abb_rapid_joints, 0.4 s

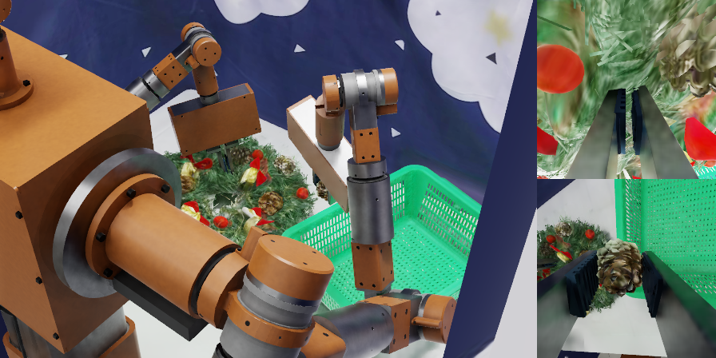R joints 145 -88 -112 -107 34 131 64, 429 -141 215, 33 20 -92, -29 -91 -30, 32. L joints -116 -110 112 -90 -3 115 -87, 495 134 57, 2 -20 -98, 83 -54 12, 4. Camera -358 -640 1071, 58 46 -67, 62 -79 0
T_ROB_R: MoveAbsJ [145.4,-87.8,-112.0,-107.4,34.3,131.0,63.7], vmax, fine, tool0;
T_ROB_R: g_MoveTo 31.8;
T_ROB_L: MoveAbsJ [-115.8,-109.6,112.1,-90.1,-3.3,115.2,-86.6], vmax, fine, tool0;
T_ROB_L: g_MoveTo 3.6;

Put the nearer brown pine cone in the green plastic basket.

T_ROB_R: MoveAbsJ [146.0,-74.2,-130.8,-90.1,44.8,112.9,58.4], vmax, fine, tool0;
T_ROB_R: g_MoveTo 0.0;
T_ROB_L: g_MoveTo 2.9;
